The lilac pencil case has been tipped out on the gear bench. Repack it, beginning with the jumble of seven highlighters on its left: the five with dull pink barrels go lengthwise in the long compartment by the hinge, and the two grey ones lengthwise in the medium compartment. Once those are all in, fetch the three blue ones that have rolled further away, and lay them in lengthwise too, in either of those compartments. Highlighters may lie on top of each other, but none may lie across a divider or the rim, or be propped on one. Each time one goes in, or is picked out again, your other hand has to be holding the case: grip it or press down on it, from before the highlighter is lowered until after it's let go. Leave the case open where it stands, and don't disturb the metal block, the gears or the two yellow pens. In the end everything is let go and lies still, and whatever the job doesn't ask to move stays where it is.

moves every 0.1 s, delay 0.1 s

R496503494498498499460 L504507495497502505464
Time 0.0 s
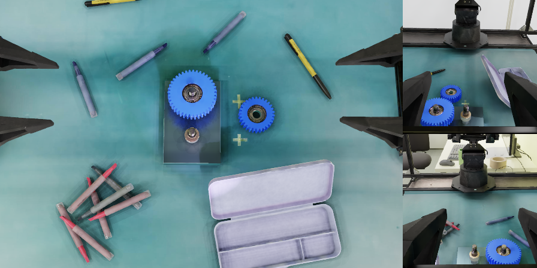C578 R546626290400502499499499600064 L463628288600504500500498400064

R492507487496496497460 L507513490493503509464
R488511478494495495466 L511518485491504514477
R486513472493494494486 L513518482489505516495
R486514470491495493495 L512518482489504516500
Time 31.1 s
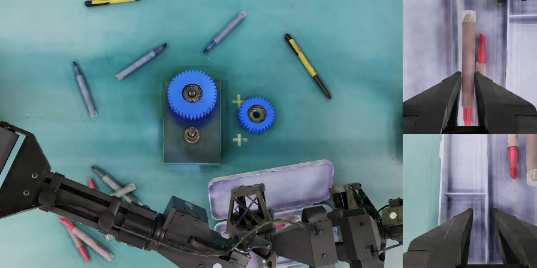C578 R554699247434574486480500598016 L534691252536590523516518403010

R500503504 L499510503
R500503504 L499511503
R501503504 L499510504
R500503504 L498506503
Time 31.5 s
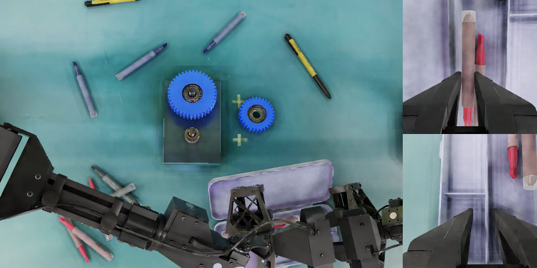C578 R554699247434574486480500598016 L535694252536590523516518403010

R500503504 L498503503
R500503504 L498502503
R500503504 L498502503
R500503504 L499502502
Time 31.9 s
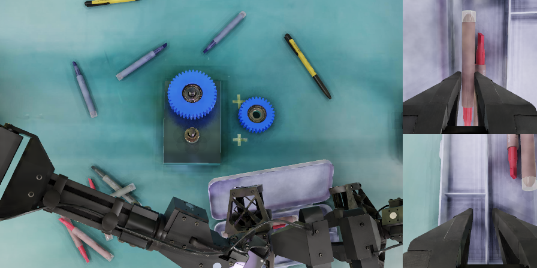C578 R554699247434574486480500598016 L534695252536591523517518403010

R500503504 L499501502
R500503504 L500500501
R501504504
R500503504 L501498501
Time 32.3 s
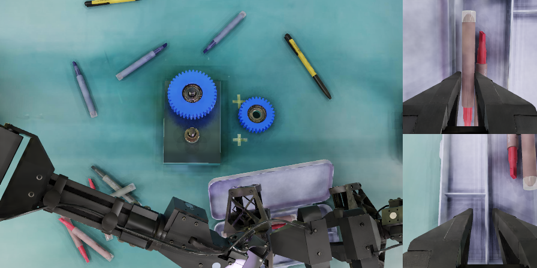C578 R554699247434574486480500598016 L534695253536591523517518403010

R501504504
R500503504
R500503504 L501498501
R500503504
R500503504
R500503504
R500503504 L501498499
R500503504
R500503504
R500503504
R500503504
R500503504 L500499499500500500514
R501503504 L501499500500500500507
R500503504 L501499500
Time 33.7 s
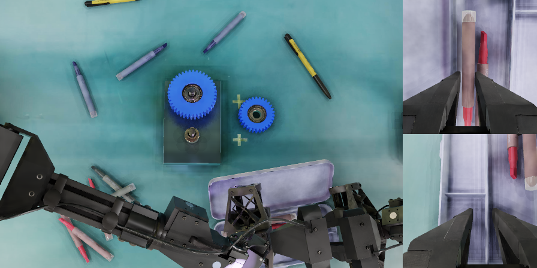C578 R554699247434573486480500598016 L534695252535591523517518403018

R501503503
R501503503
R501503503
R501503503
R501503503 L500482500
R500503503 L500464499
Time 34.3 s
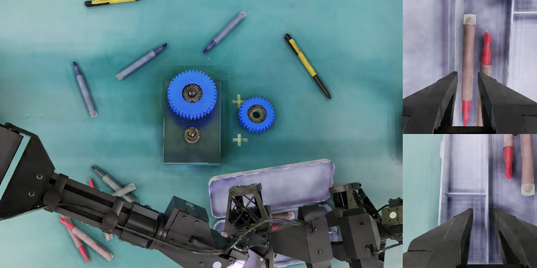C578 R554699247434573486480500598016 L534694253535591523517518403017

R501503503 L490453501498498499500
R501503504 L480446502496496497500
R501503503 L468462503496494497500
R501504503 L462481503496494498500
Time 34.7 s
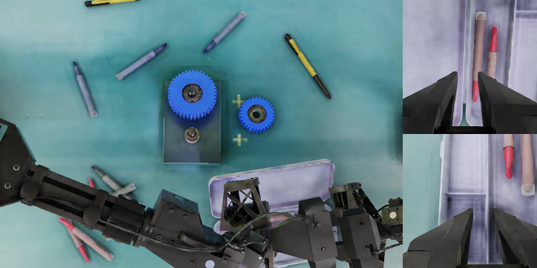C578 R554699247434573486480500598016 L529679254535591523523515404017

R501504503 L457495502497495499500
R501503503 L455499502497496500500
R500503503 L466500499
R500503503 L467500500499498499500
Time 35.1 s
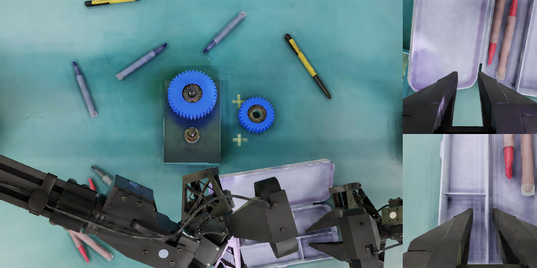C578 R554699247434573486480500598016 L516677256535591521529511405017

R501503503 L462502502498496499500
R500503502 L464501501498497500500
R500503503 L462502502498497500500
R501504503 L459503503499497500500
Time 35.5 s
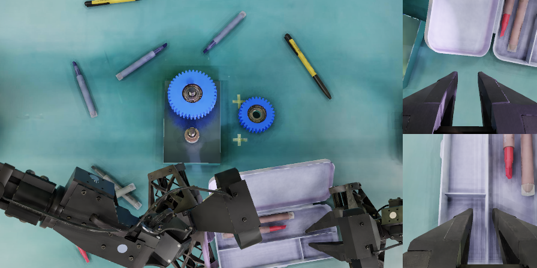C578 R554699247434573486480500598016 L505677257535591521535508407017

R501503503 L459503502499498500500
R501503503 L457504502499498500500
R501503503 L456505503499498501500
R500503503 L453507505499497501500
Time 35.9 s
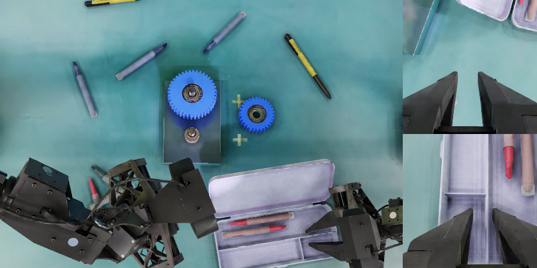C578 R554699247434573486480500598016 L492676259536591520539505408017

R501503503 L467506503
R500503503 L467508503499499501500
R501504503 L462510504499498502500
R500503503 L457510505499498502500
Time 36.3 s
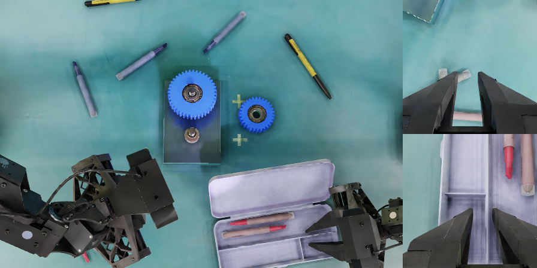C578 R554699247434573486480500598016 L481675260536591519543502410017

R501503503 L467510503
R501503503 L475517502501500502500
R501503503 L479524503501499502500
R501504503 L480526502
